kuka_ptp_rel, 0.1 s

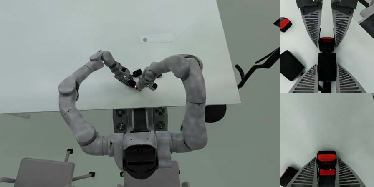R joints 38 -2 -153 -108 -50 15 3, 434 -3 26, 12 21 -97, -87 49 0, 49. L joints 10 41 97 -74 -23 -4 -69, 471 66 25, -24 -44 -87, -88 47 0, 48. Camera -6 -11 1284, 29 0 -96, -3 -100 -1

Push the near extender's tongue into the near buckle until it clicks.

R: PTP_REL {A1 0.02, A2 -0.06, A3 -0.02, A4 -0.17, A5 -0.05, A6 -0.16, A7 0.07}
R: GRIP(4.9)
L: GRIP(4.6)
